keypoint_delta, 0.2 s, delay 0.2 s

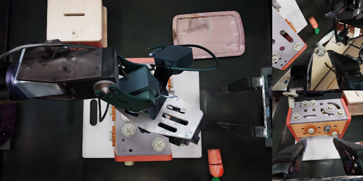R 177 485 20, -85 52 0, 0 0 100, 60. L 72 424 -33, 52 78 -36, 73 -62 -29, 30. Camera 698, -1 99 12, 100 1 0

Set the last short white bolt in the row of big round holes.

R500501500501502496501501505 L486500527429552517465505496
